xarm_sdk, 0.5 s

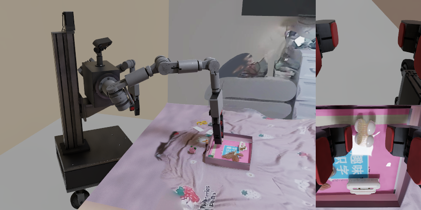R 605 -681 36, 12 -7 -99, 68 73 3, 66. L 465 425 -160, 2 -1 -100, -3 -100 1, 106. Base. Head -52 38. Camera -408 -2049 859, 38 86 -34, 91 -41 0
right.set_servo_cartesian([605.1, -681.4, 36.3, 178.2, 7.5, 136.8])
right.set_gripper_position(526)
left.set_servo_cartesian([465.0, 424.8, -159.8, 179.2, -1.1, -1.6])
left.set_gripper_position(850)
base.move(0.0, 0.0, 0.0)
head.move(-52.1, 37.9)

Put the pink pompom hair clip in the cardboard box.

right.set_servo_cartesian([605.0, -682.7, 98.3, 177.5, 10.4, 136.7])
right.set_gripper_position(828)
head.move(-52.0, 37.9)
